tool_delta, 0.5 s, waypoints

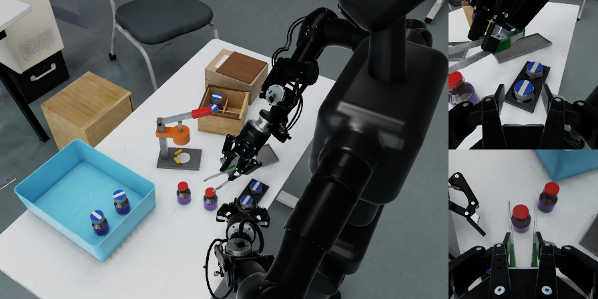R 19 963 769, -53 76 -38, -58 0 82, 37. L 68 1000 690, 12 44 89, 99 1 -14, 53. Camera 1068, 1 75 66, 100 -1 0

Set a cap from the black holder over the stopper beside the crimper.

R394560459484501519499 L495500516500500500499
